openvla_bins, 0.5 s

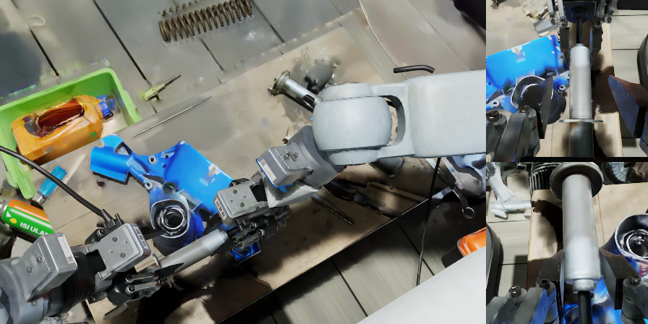R -48 123 818, -61 57 55, -49 -82 30, 30. L -100 118 732, 57 -7 82, 51 81 -28, 49. Camera 967, 0 -34 -94

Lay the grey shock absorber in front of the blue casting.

128 128 128 128 128 128 0 145 140 187 128 129 130 115
